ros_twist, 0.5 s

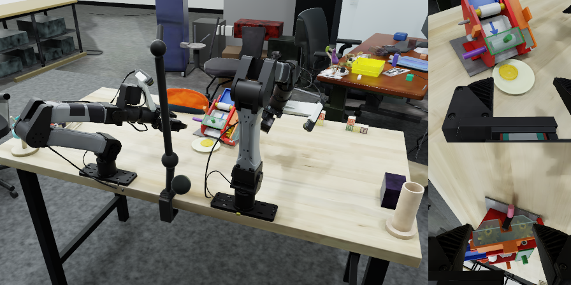R 374 -230 132, 46 29 -84, -89 16 -43, 93. L 237 81 142, 71 -63 -32, -66 -75 3, 92. Camera -879 -484 740, 81 31 -49, 36 -93 0

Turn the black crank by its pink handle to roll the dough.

right_twist: {linear: {x: 0.000, y: 0.000, z: 0.000}, angular: {x: 0.00, y: 0.00, z: 0.00}}
right_gripper: {position: 0.093}
left_twist: {linear: {x: 0.000, y: -0.001, z: -0.001}, angular: {x: 0.00, y: 0.00, z: 0.01}}
left_gripper: {position: 0.093}
